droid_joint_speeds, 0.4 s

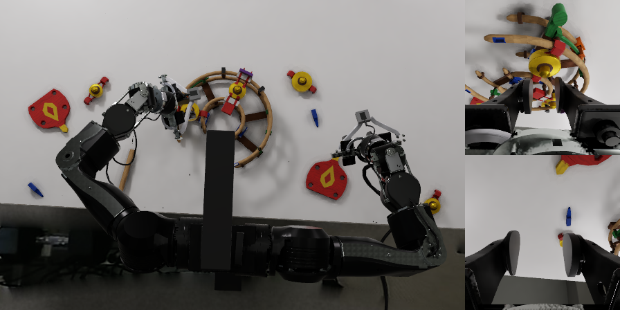R joints 7 67 -23 101 67 2 -53, 286 -307 148, 45 12 -89, -26 97 -1, 51. L joints -51 -41 70 80 -52 -39 42, 342 119 105, 15 -48 -86, 95 32 -1, 30. Camera 10 -17 1560, 15 1 -99, 7 -100 0

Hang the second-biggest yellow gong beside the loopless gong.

[0.00, 0.00, 0.00, 0.00, 0.00, 0.00, 0.00, 0.38, -0.08, -0.07, 0.00, 0.12, -0.18, 0.01, 0.14, 0.62]
